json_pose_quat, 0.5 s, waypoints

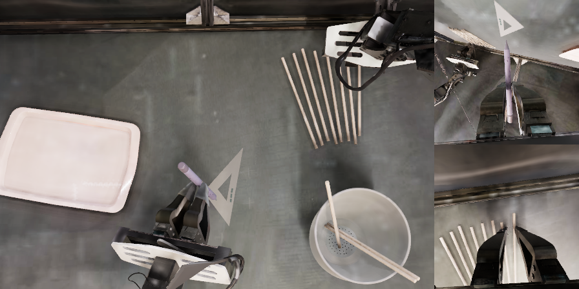R 357 -253 16, 37 -3 -93, -9 -100 0, 10. L 110 13 111, 87 -30 -40, 18 94 -30, 9. Camera -7 -13 703, 29 0 -96, -1 -100 0
{"right": {"position": [0.357, -0.253, 0.016], "rotation": [0.006, 0.981, -0.044, 0.188], "gripper": 0.010}, "left": {"position": [0.110, 0.013, 0.111], "rotation": [0.519, -0.002, 0.836, -0.178], "gripper": 0.009}}

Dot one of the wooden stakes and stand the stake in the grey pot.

{"right": {"position": [0.352, -0.258, 0.032], "rotation": [0.013, 0.983, -0.048, 0.178]}, "left": {"position": [0.110, 0.013, 0.112], "rotation": [0.519, -0.003, 0.836, -0.178], "gripper": 0.000}}
